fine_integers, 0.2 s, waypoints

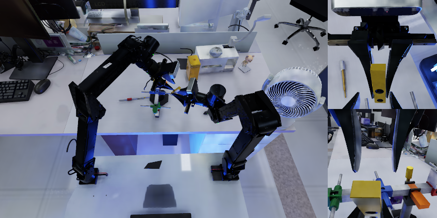R 314 -80 182, 34 94 0, 94 -34 8, 16. L 319 -64 229, -17 -68 -71, -94 33 -10, 29. Camera -195 -25 835, 54 0 -84, -3 -100 -1
31435,-8031,18205,-14346,-10876,-15181,1585,31885,-6433,22913,13881,-20532,6782,2945

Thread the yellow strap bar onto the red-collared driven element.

31435,-8031,18206,-14337,-10880,-15182,0,31876,-5009,24483,13798,-20509,6706,2988
